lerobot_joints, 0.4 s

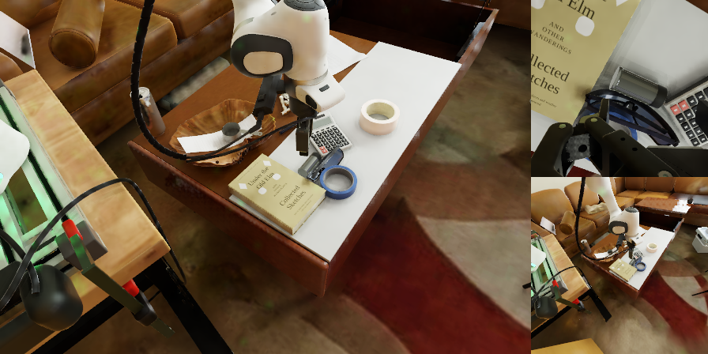R joints -7 66 -9 -100 33 165 10, 555 -191 108, 2 1 -100, 80 60 3, 80. Camera 141 -592 699, 36 51 -78, 75 -65 -9
{"j1.pos": -6.9, "j2.pos": 66.0, "j3.pos": -8.9, "j4.pos": -99.9, "j5.pos": 32.5, "j6.pos": 165.1, "j7.pos": 10.1, "grip.pos": 91}

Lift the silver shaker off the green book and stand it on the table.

{"j1.pos": -2.6, "j2.pos": 72.3, "j3.pos": -13.9, "j4.pos": -92.5, "j5.pos": 38.8, "j6.pos": 159.8, "j7.pos": 32.7, "grip.pos": 92}
